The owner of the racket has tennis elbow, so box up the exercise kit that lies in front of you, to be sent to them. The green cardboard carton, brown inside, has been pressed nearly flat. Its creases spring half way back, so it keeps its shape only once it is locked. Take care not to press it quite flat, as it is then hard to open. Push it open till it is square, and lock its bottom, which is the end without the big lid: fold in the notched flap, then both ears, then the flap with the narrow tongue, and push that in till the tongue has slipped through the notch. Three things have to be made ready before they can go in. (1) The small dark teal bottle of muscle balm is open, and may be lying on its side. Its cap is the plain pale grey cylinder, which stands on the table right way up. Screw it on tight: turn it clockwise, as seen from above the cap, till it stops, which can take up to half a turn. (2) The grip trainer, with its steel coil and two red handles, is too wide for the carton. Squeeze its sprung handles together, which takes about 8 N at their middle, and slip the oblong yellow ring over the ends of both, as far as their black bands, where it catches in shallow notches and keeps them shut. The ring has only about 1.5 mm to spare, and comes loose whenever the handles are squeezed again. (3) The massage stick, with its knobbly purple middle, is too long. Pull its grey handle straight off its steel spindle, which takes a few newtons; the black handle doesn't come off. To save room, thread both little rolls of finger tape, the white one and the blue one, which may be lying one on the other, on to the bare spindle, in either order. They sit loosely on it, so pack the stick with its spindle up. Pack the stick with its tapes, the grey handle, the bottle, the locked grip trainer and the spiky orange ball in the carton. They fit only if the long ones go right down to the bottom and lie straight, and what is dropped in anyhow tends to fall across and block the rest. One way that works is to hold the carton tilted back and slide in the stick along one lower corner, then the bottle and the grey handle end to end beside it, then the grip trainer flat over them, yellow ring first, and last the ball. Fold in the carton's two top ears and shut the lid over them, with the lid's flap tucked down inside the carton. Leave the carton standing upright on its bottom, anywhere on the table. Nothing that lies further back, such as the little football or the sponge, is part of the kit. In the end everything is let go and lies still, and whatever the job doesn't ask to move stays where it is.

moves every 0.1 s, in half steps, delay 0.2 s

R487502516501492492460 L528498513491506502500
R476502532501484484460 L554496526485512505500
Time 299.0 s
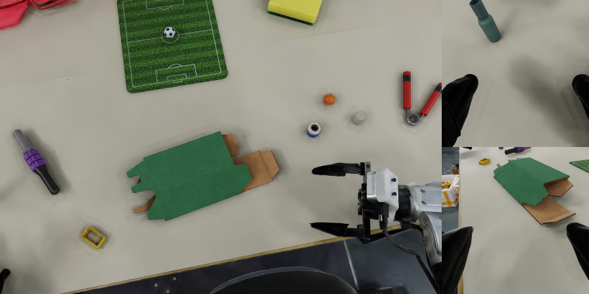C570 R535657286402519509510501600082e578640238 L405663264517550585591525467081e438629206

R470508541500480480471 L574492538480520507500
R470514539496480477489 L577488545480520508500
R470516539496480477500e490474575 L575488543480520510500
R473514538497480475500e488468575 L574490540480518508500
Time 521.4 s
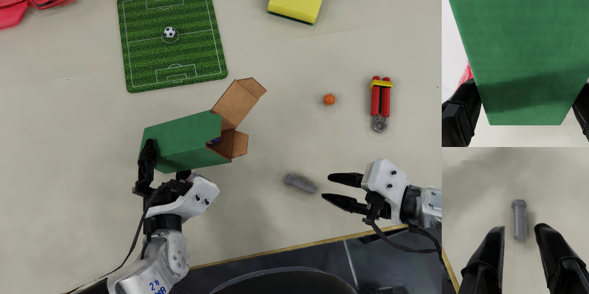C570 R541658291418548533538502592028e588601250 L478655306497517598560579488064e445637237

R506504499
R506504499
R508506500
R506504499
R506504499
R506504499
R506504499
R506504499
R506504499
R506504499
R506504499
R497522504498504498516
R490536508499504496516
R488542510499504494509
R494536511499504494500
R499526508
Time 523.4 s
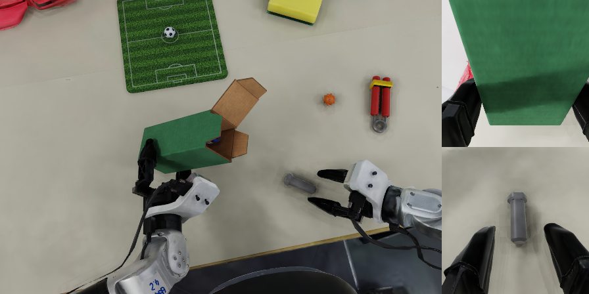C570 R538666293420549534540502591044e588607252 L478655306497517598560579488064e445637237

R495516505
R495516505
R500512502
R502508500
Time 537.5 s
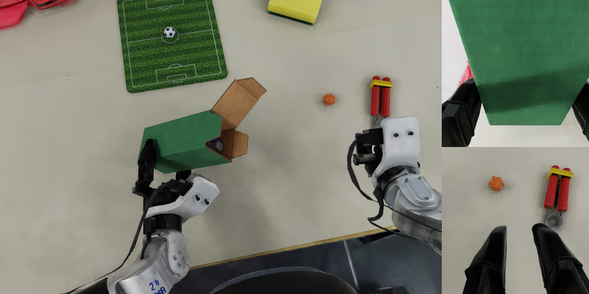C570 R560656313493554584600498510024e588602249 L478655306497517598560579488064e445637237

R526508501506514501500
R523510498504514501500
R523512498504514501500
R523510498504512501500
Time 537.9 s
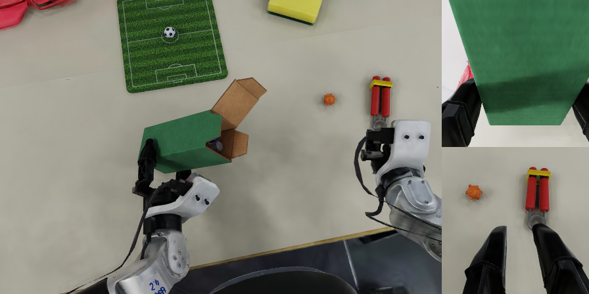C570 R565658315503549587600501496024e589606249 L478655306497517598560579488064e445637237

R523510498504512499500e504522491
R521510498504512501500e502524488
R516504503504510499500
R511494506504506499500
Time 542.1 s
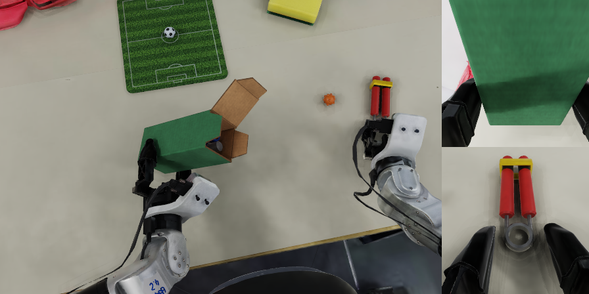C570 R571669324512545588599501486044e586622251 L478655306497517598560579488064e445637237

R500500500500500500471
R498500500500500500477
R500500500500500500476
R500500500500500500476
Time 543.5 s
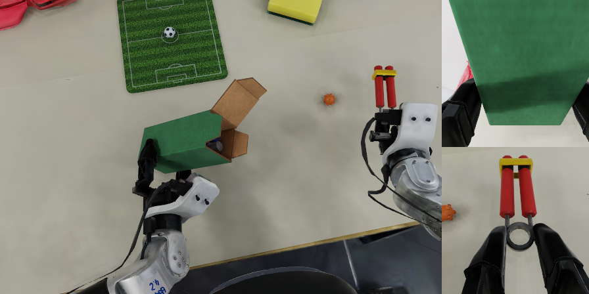C570 R568657322502549587600496500025e588608250 L478655306497517598560579488064e445637237

R453462479485458495490
R453460481487460495490
R455460481487460495490
R457460480487460495490
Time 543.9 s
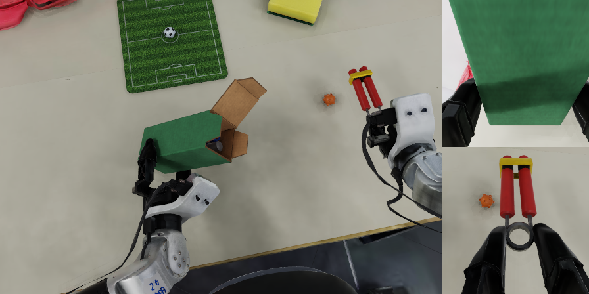C570 R562651319485556582597492523025e588598249 L478655306497517598560579488064e445637237

R457460480485460493490
R459460480487460493490
R461460480487460493490
R466458484487462492490
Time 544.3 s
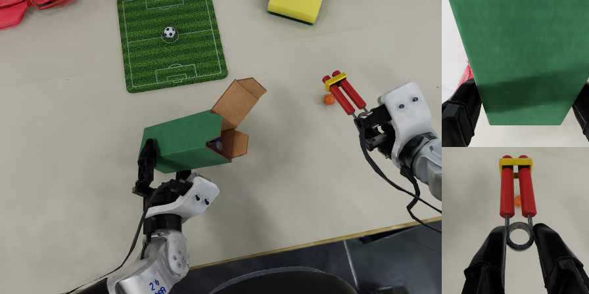C570 R552643314464564568586493551025e586592248 L478655306497517598560579488064e445637237

R466456484488462490490
R466456484488462490490
R470456484488462490490
R475458483488464490490
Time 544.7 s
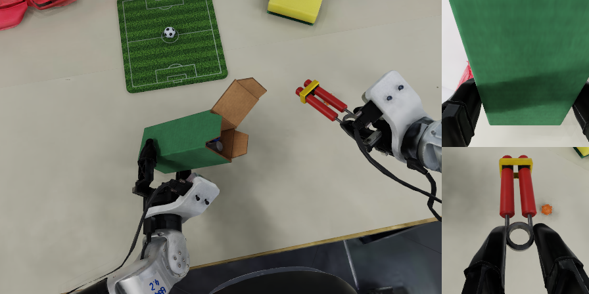C570 R544636311451570552569494572025e586593250 L478655306497517598560579488064e445637237

R479462482486466487490
R479468480484466487490
R479472480484466487490
R479474480482466486490
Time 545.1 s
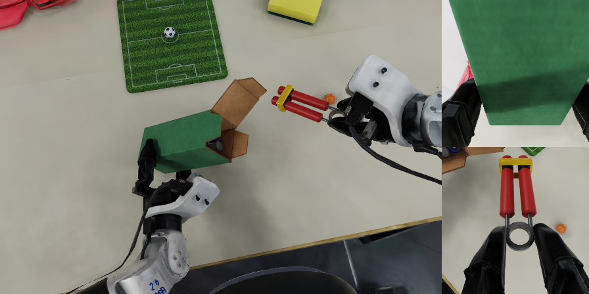C570 R537627308443575534547496588025e584598258 L478655306497517598560579488064e445637237

R477474481482466486490
R475474483484466487490
R480486488488476490490
R483498493491484494490
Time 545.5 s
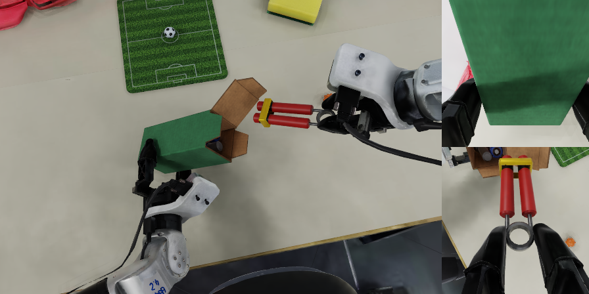C570 R532621304443580516527500596025e579596265 L478655306497517598560579488064e445637237

R484502497493490497490
R482498499496490499490
R484494499498492500490
R484494499498492500490
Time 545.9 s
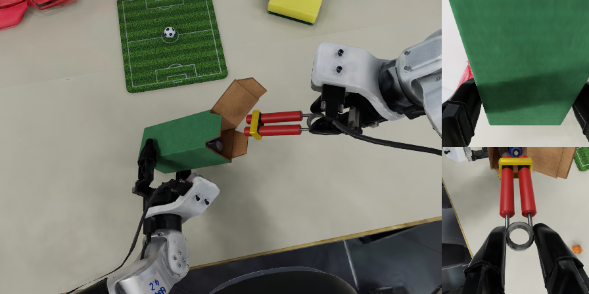C570 R528620303445584505516505599025e575594269 L478655306497517598560579488064e445637237

R482494499498492500490
R488496500e492482500
R494496501e499484496
R496498497
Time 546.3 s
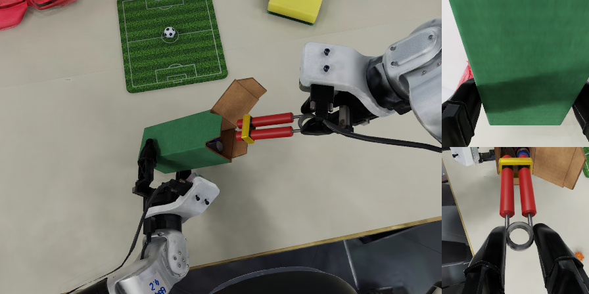C570 R526619302446584501512506599025e573594270 L478655306497517598560579488064e445637237

R496502499
hold
R498496502
R496496499
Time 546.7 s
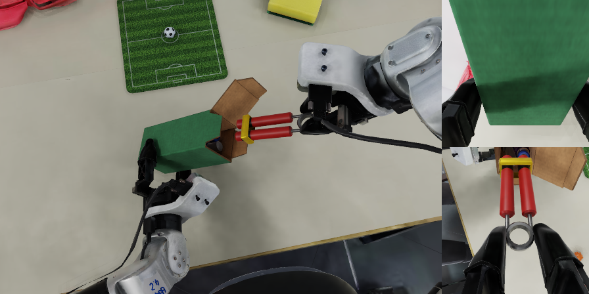C570 R526619302446584501512506599025e573592270 L478655306497517598560579488064e445637237

R496496499
R496496499
R498496500
R498496500
R496496499
R496496499
R496496499
R496496499
R496496499
R496496499
R496496499
R498496502
R498496502
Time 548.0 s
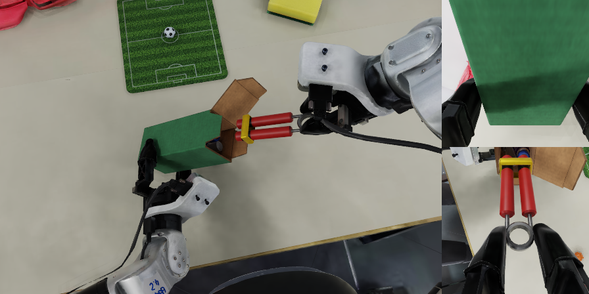C570 R526619302446584501511506599025e573592270 L478655306497517598560579488064e445637237

hold
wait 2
R481508503501500496490
R463520503501500492490
R453528503501502492490
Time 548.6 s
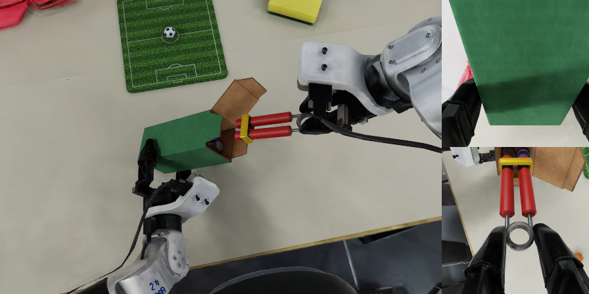C570 R525619302446584501511506599025e572592270 L478655306497517598560579488064e445637237

R457530504501504492490
R457528504
R456528506
R460528507
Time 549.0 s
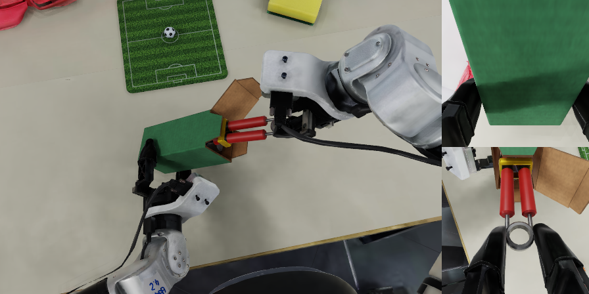C570 R516624303450586501511505599025e567593275 L478655306497517598560579488064e445637237

R464526507
R466524506
R466524506
R471522505e480504507
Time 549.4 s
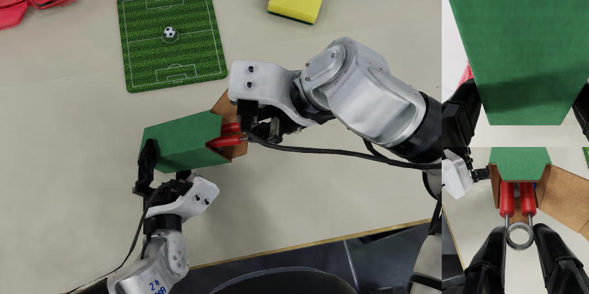C570 R508630303450587502511505599025e560597279 L478655306497517598560579488064e445637237

R477518506e485500505
R481516503
R486510501
R489508502
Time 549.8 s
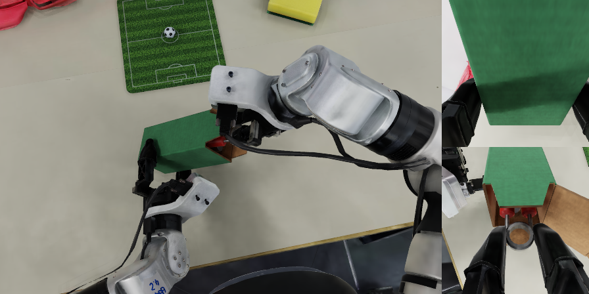C570 R503633304450587502512505599025e557598280 L478655306497517598560579488064e445637237

R489510502
R488512500
R487512502
R487510502
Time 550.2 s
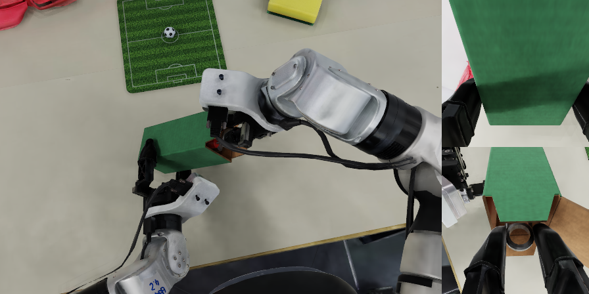C570 R501635304450587502512505599025e555599281 L478655306497517598560579488064e445637237

R491506502e498492500
R496502501e502490498
hold
hold
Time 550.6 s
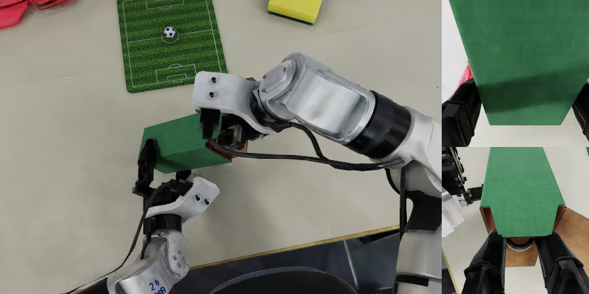C570 R499636304450587502512505599025e554600281 L478655306497517598560579488064e445637237

hold
hold
hold
hold
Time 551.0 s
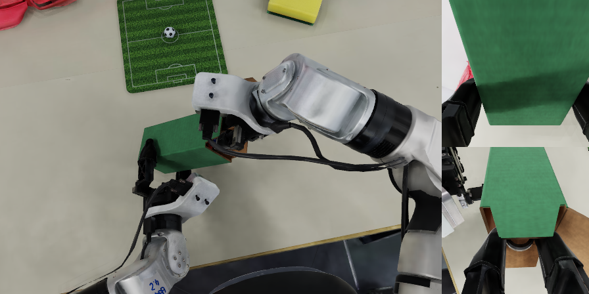C570 R499637304450587502512505599025e554599281 L478655306497517598560579488064e445637237

hold
hold
R500500500500500500514
R500500500500500500510
R500500500500500500507
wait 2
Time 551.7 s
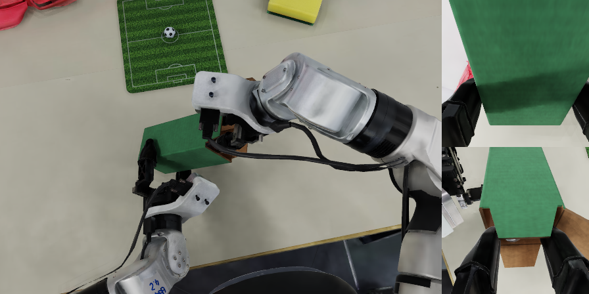C570 R499636304450587502512504599034e554599281 L478656306497517598560579488064e445637237

hold
hold
hold
hold
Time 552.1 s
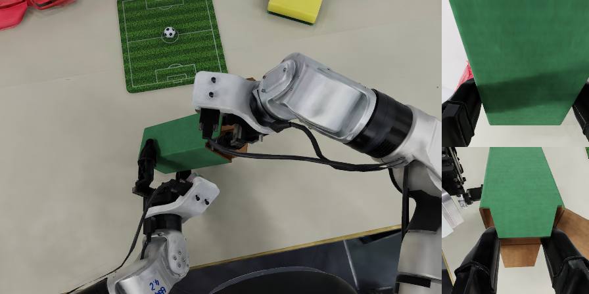C570 R499636304450587502512504599034e554598281 L478656306497517598560579488064e445637237

hold
R516486499
R535470498
R544460494
R543462490
R548492505502508502500
R557522523503520505500
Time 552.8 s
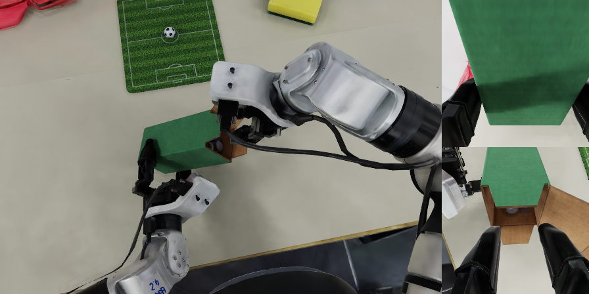C570 R505631304450586503513504599034e559596279 L478656306497517598560579488064e445637237

R552534528504522509500
R547530529506522509500
R549528532508522512500
R547528531506522511500
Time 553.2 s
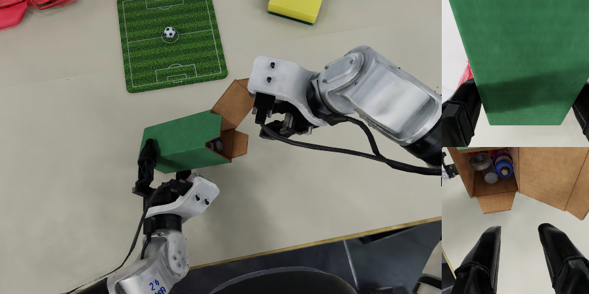C570 R516634308449585510525503597034e567598276 L478656306497517598560579488064e445637237

R547528533508522512500
R548528536508524512500
R550526536508524510500
R550526538508524510500
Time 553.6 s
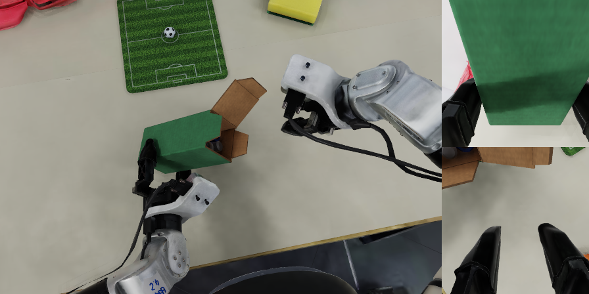C570 R526641313447582520539502592034e574602271 L478656306497517598560579488064e445637237

R552528538508524512500
R552528536508524512500
R554526539508526512500
R554526539508526510500
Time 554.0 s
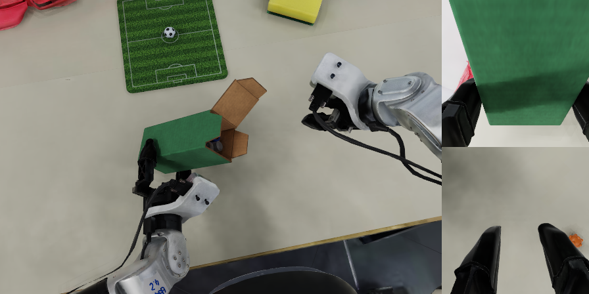C570 R537648319447578532554502584034e578606267 L478656306497517598560579488064e445637237

R554524537508524510500
R536514525507516507500
R529510522507514505500
R527512519505514505500
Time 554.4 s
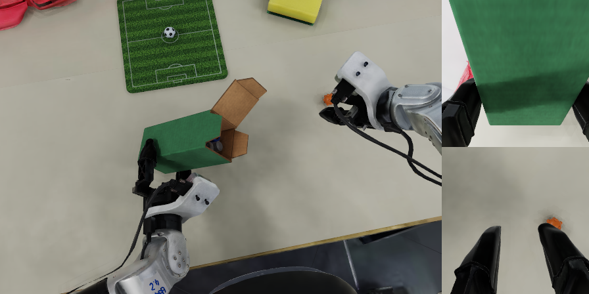C570 R544653325448575541564502577034e580608265 L478656306497517598560579488064e445637237

R527514517503514505500
R524512515501510504500
R518510512501508504500
R519510510501508504500
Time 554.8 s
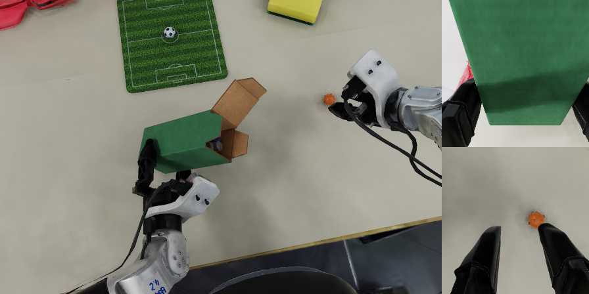C570 R549655328450572548570501571034e580610265 L478656306497517598560579488064e445637237

R517510505502508502500
R515508507502506502500
R515508507502506502500
R513508507502506502500
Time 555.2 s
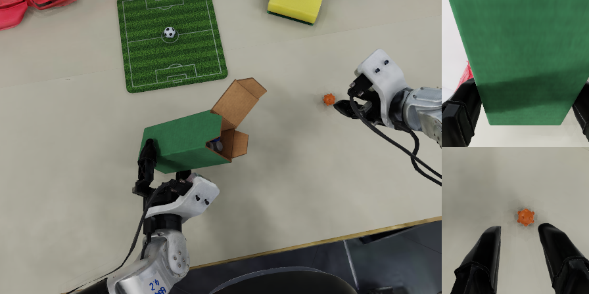C570 R552656329451572550573502569034e580611265 L478656306497517598560579488064e445637237

R508506501
R504502501
hold
hold
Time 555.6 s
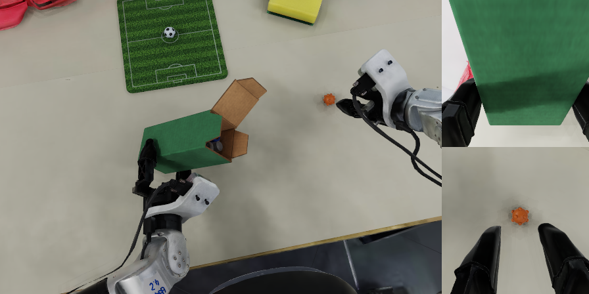C570 R553657330451571551574502567034e580612265 L478656306497517598560579488064e445637237

hold
hold
hold
hold
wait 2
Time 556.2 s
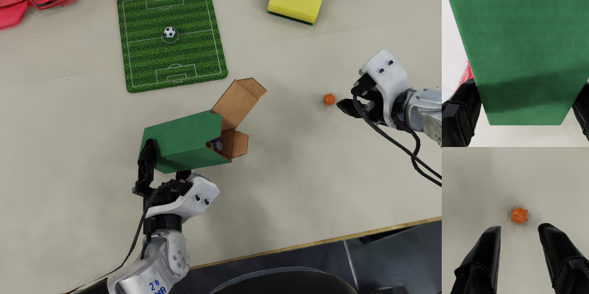C570 R553657330452571552574502567034e580612265 L478656306497517598560579488064e445637237

R494520509500500500516
R489536516500500500516
R490542521500500498509
R495534517
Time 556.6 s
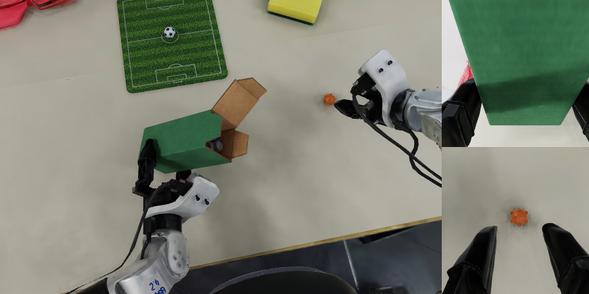C570 R552660332451570552575504566048e579614265 L478656306497517598560579488064e445637237

R497522514
R496520509
R495518507
R495516507
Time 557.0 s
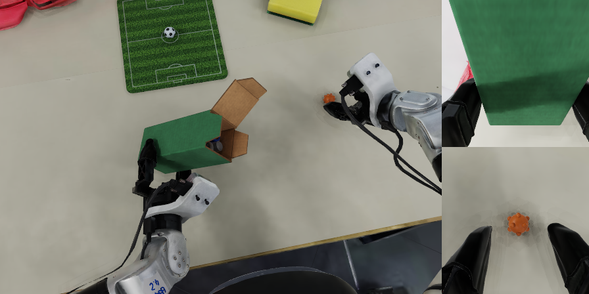C570 R551665334451570552575503566050e576617268 L478656306497517598560579488064e445637237

R495514507
R493514507
R493516507
R495512505
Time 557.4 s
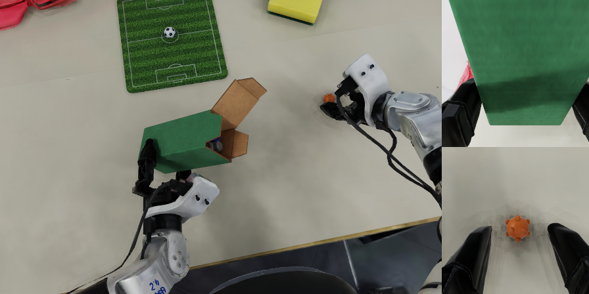C570 R550668335451570553576503565050e574619269 L478656306497517598560579488064e445637237

R498508502
hold
R496502499
R496502499
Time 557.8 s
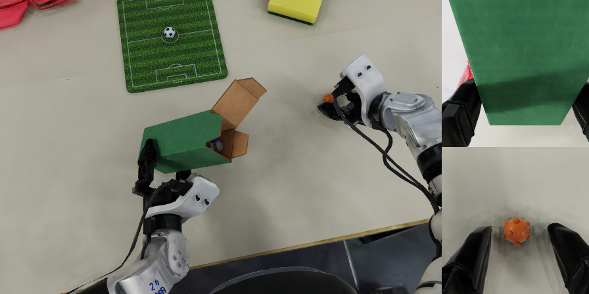C570 R550669336452570553576503565050e572620270 L478656306497517598560579488064e445637237

R496502499
R494502499
R494502499
R494502499
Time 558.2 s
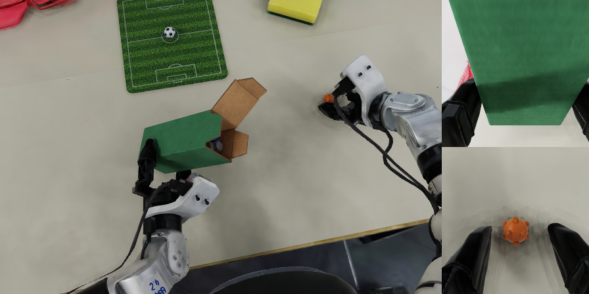C570 R550669336452570553576503565050e572620270 L478656306497517598560579488064e445637237

R494502499
R494500499
R494500499
R496500499
R498500500
hold
R498502500498498498460
R498502500498498498460
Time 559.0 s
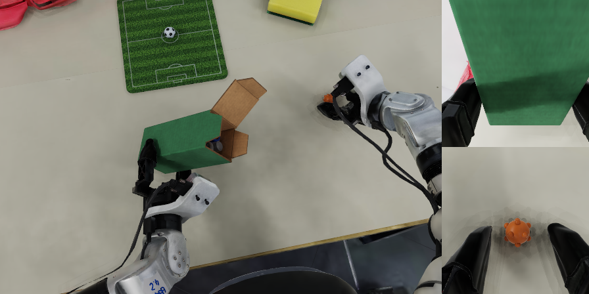C570 R549669336451570553575503566050e572620270 L478656306497517598560579488064e445637237

R498502498498498498465
R498502498500498498480
R496502497500498500480
R498502498500500498480
